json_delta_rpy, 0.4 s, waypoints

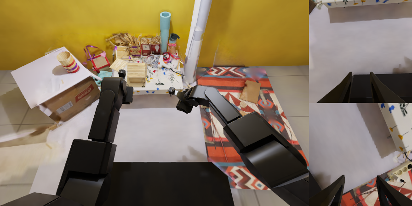R 571 -102 142, 26 23 -94, 88 -45 14, 53. L 543 173 235, 23 0 -97, -3 -100 0, 30. Base. Camera 217 28 777, 50 1 -87, 0 -100 -1

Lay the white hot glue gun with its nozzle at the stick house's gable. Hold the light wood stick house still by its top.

{"right": {"position": {"x": -0.2, "y": 0.0, "z": -0.2}, "rotation": {"roll": 0.0, "pitch": 0.1, "yaw": 0.0}, "grip": 0.52}, "left": {"grip": 0.29}, "base": {"forward": 20.1, "left": 1.5, "turn_left": 0.0}}
